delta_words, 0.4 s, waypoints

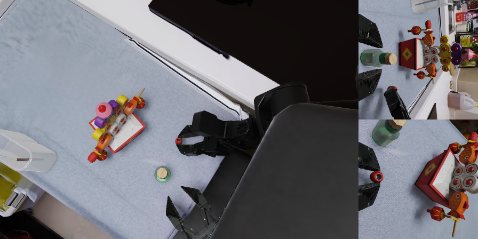R 5 872 138, -66 75 6, 17 7 98, 20. L -7 819 -5, -56 36 75, 80 0 60, 38. Camera 926, 0 97 22, 100 0 0

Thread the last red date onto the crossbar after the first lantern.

R left 18 up 22 away 55 tipnear 23 cw 6 tipleft 9 close 20 L left 1 down 1 tipaway 0 open 1
